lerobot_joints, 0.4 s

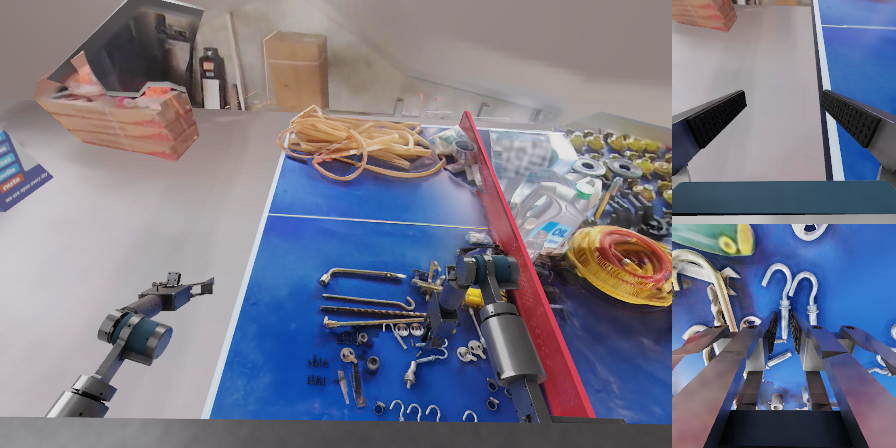R joints 122 -94 -87 -59 -6 91 89, 428 -263 19, 0 -1 -100, -100 0 0, 17. L joints -81 -90 103 -100 16 46 -20, 570 401 101, 72 2 -69, 2 -100 0, 93. Torso joints 138. Base. Camera 54 3 898, 69 -1 -73, 1 -100 2
{"right_j1.pos": 122.1, "right_j2.pos": -94.4, "right_j3.pos": -86.7, "right_j4.pos": -59.3, "right_j5.pos": -5.8, "right_j6.pos": 91.1, "right_j7.pos": 89.4, "right_grip.pos": 19, "left_j1.pos": -80.6, "left_j2.pos": -89.8, "left_j3.pos": 103.3, "left_j4.pos": -99.9, "left_j5.pos": 16.5, "left_j6.pos": 46.1, "left_j7.pos": -20.0, "left_grip.pos": 99, "t1.pos": 137.9, "forward.pos": 0.0, "left.pos": 0.0, "turn_left.pos": 0.0}

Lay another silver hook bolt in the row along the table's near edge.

{"right_j1.pos": 122.2, "right_j2.pos": -94.4, "right_j3.pos": -86.7, "right_j4.pos": -59.2, "right_j5.pos": -5.8, "right_j6.pos": 91.1, "right_j7.pos": 89.5, "right_grip.pos": 4, "left_j1.pos": -80.6, "left_j2.pos": -89.8, "left_j3.pos": 103.3, "left_j4.pos": -99.9, "left_j5.pos": 16.5, "left_j6.pos": 46.1, "left_j7.pos": -20.0, "left_grip.pos": 99, "t1.pos": 137.9, "forward.pos": 0.0, "left.pos": 0.0, "turn_left.pos": 0.0}
